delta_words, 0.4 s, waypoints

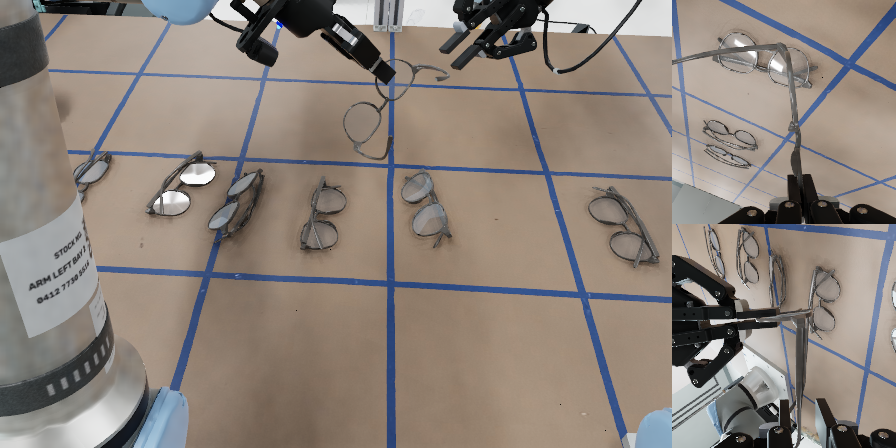R 151 344 627, -71 54 -45, 66 74 -16, 20. L 67 388 657, 74 67 -2, -26 31 91, 4. Camera 572, 1 72 70, 100 -1 0

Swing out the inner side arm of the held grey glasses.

R right 79 up 13 near 27 tipaway 19 cw 9 tipright 2 close 1 L left 63 down 27 away 61 tipnear 11 ccw 15 tipleft 18 close 4
